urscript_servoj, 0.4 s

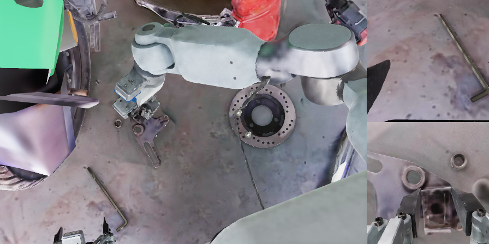R joints -11 85 -62 46 1 -7 -55, 422 84 51, -16 30 -94, 89 46 0, 35. L joints 113 -43 -11 -105 -36 -6 -19, 211 283 101, 70 -11 -71, -15 -99 0, 100. Camera 117 67 1201, 21 -8 -97, -35 -94 0
servoj([-0.1992, 1.4915, -1.0771, 0.7965, 0.0152, -0.1292, -0.9592]) # right
rq_move(168) # right
servoj([1.9668, -0.7484, -0.1924, -1.8328, -0.6221, -0.1058, -0.3259]) # left
rq_move(2) # left

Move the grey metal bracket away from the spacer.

servoj([-0.1986, 1.4859, -1.0744, 0.8096, 0.0179, -0.1356, -0.9527]) # right
rq_move(217) # right
rq_move(0) # left
